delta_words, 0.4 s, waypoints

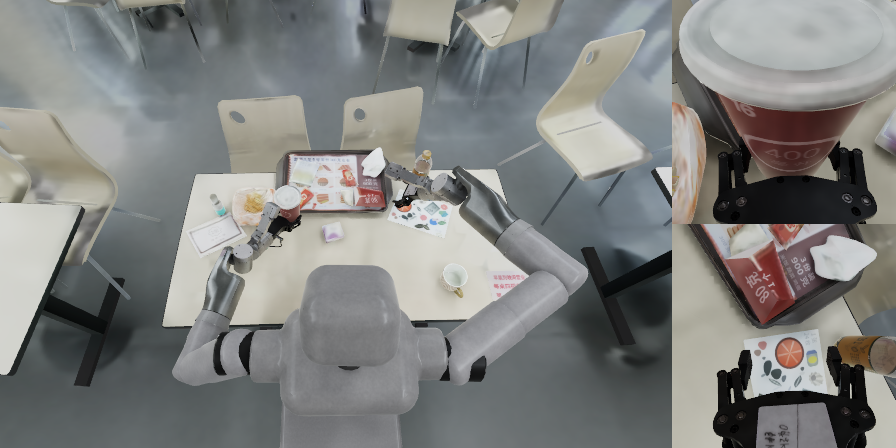R 223 1020 654, -33 81 49, 45 -32 83, 69. L -155 1133 633, 48 33 82, 86 1 -51, 67. Camera 1198, 1 89 46, 100 -1 0

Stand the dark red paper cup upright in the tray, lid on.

R right 0 L right 101 down 8 away 87 tipaway 0 close 2
